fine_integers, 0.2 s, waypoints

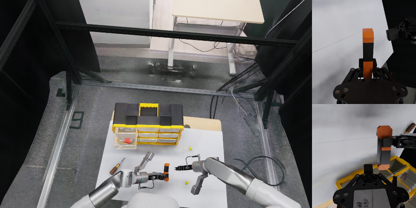R 314 -111 147, 3 59 -81, -24 79 56, 0. L 278 -44 117, 26 -80 -54, -28 -60 75, 16. Camera 56 15 1346, 48 3 -87, 10 -99 2
31427,-11115,14675,-3379,28738,9284,0,27805,-4404,11707,21738,-1721,4559,1597

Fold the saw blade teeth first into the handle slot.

31440,-11204,14633,-3415,28729,9456,0,28749,-3037,14761,21735,-3106,4943,0
